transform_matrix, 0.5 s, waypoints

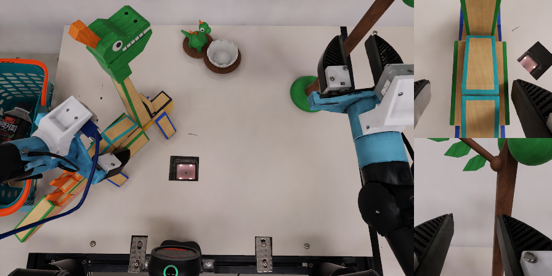R 385 -249 295, 100 6 -3, 6 -100 0, 44. L 279 186 121, 42 -40 -82, -68 -73 0, 87. Camera 117 -22 690, 28 1 -96, 1 -100 0
right matrix: 0.034 0.059 0.998 0.385 -0.003 -0.998 0.059 -0.249 0.999 -0.005 -0.034 0.295; gripper: 0.044
left matrix: 0.600 -0.681 0.421 0.279 -0.554 -0.733 -0.395 0.186 0.577 0.004 -0.817 0.121; gripper: 0.087

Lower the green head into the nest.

right matrix: -0.039 0.399 0.916 0.333 -0.027 -0.917 0.398 -0.116 0.999 -0.009 0.047 0.282
left matrix: 0.648 -0.459 0.608 0.261 -0.361 -0.888 -0.286 0.233 0.671 -0.034 -0.741 0.243; gripper: 0.088
